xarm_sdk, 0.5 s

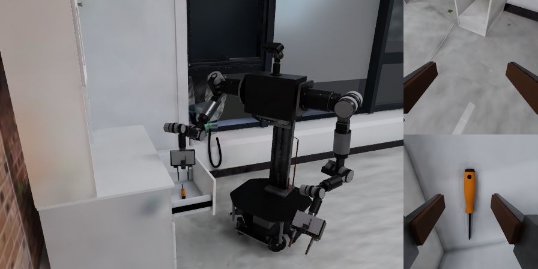R 668 -236 -91, 11 12 -99, 74 -67 0, 49. L 637 466 -230, 75 0 -66, 0 -100 0, 74. Base. Head -28 39. Camera 1809 859 754, -72 -60 -34, -64 77 0
right.set_servo_cartesian([667.8, -236.2, -90.7, 179.8, -9.5, 47.7])
right.set_gripper_position(566)
left.set_servo_cartesian([637.3, 465.9, -230.2, -179.6, -48.4, -0.2])
left.set_gripper_position(850)
base.move(0.0, 0.0, 0.0)
head.move(-27.6, 38.9)

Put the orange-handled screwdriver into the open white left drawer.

right.set_servo_cartesian([669.7, -235.1, 13.7, 179.7, -9.7, 47.7])
right.set_gripper_position(570)
head.move(-27.6, 38.8)
